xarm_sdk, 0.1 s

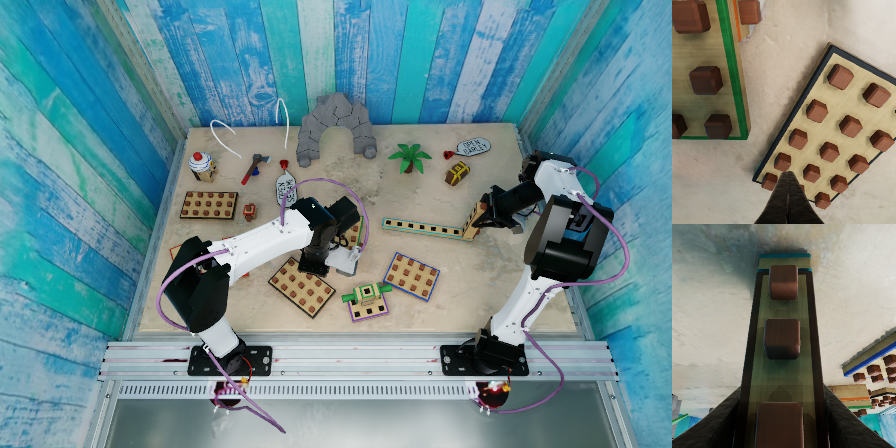R 342 -326 89, 4 53 -85, -99 16 6, 31. L 212 95 96, 7 7 -100, -98 21 -5, 0. Camera -152 25 943, 49 2 -87, 0 -100 -2
right.set_servo_cartesian([342.1, -325.8, 89.3, 176.0, 32.0, -101.3])
right.set_gripper_position(291)
left.set_servo_cartesian([212.2, 94.7, 96.1, -177.1, 4.9, -101.8])
left.set_gripper_position(0)

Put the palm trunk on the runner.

right.set_servo_cartesian([331.6, -334.8, 66.6, 175.2, 30.1, -101.2])
right.set_gripper_position(0)
left.set_servo_cartesian([212.2, 94.7, 96.1, -177.1, 5.0, -101.9])
